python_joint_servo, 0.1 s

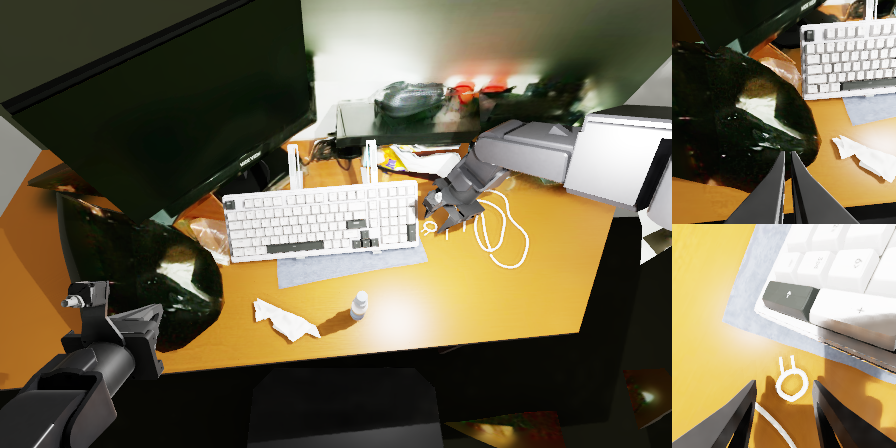R joints -61 27 96 -52 11 59 -23, 558 -201 42, -18 34 -92, 87 49 1, 43. L joints -25 -61 -44 137 46 60 -7, 327 291 181, 77 -1 -64, -1 -100 1, 5. Torso joints 17. Base. Camera 218 24 625, 50 0 -87, -1 -100 0
right.servo_j([-1.058, 0.474, 1.674, -0.905, 0.192, 1.023, -0.404])
right.gripper.move(0.043)
left.servo_j([-0.433, -1.073, -0.767, 2.390, 0.810, 1.044, -0.123])
left.gripper.move(0.005)
torso.move(0.017)
base.move(0.000, 0.000, 0.000)

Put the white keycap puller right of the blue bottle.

right.servo_j([-1.054, 0.466, 1.680, -0.897, 0.195, 1.023, -0.405])
base.move(0.000, 0.000, 0.001)
